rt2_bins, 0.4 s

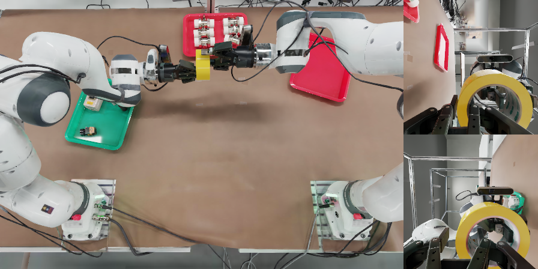R 470 37 313, -1 100 -1, 0 -1 -100, 51. L 471 44 222, 0 -100 0, 0 0 100, 19. Camera -47 35 1040, 30 2 -95, 0 -100 -2

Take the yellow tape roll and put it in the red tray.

0 128 128 128 129 129 128 223 128 128 128 128 128 128 254
